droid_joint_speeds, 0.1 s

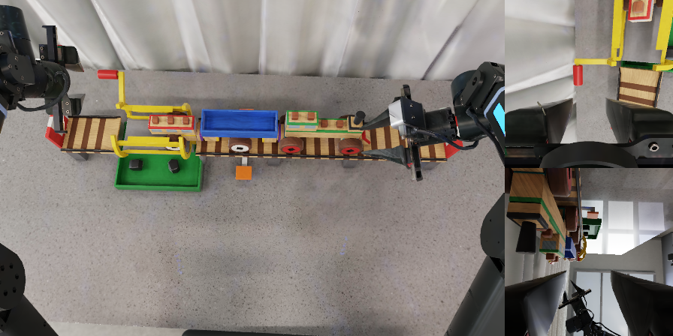R joints -14 136 106 -80 -58 -116, 422 -206 214, 3 86 -51, -100 1 -4, 46. L joints 10 122 107 -44 7 -79, 530 323 254, 50 -4 -87, -87 3 -50, 39. Camera 150 3 845, 33 1 -94, -1 -100 -1

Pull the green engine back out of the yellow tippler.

[-0.04, -0.02, -0.08, -0.02, 0.01, -0.02, 0.44, 0.01, -0.05, -0.05, 0.00, 0.01, 0.01, 0.53]
